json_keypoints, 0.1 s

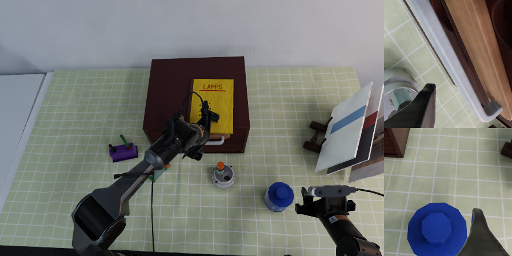R 219 -276 190, 74 8 -67, 11 -99 0, 43. L 383 28 198, 45 -24 -86, 77 -39 51, 99. Camera 3 -11 945, 47 10 -88, 7 -99 -8
{"right": {"points": [129.9, -285.1, 270.2, 215.3, -244.3, 189.9, 222.0, -307.1, 189.9]}, "left": {"points": [329.6, 56.6, 301.5, 429.0, 4.5, 228.1, 337.3, 51.5, 167.8]}}

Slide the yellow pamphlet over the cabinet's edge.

{"right": {"points": [130.9, -286.5, 274.1, 217.4, -245.9, 194.7, 223.8, -309.6, 195.0]}, "left": {"points": [320.7, 71.1, 285.5, 416.1, 24.6, 203.6, 320.2, 73.3, 151.4]}}
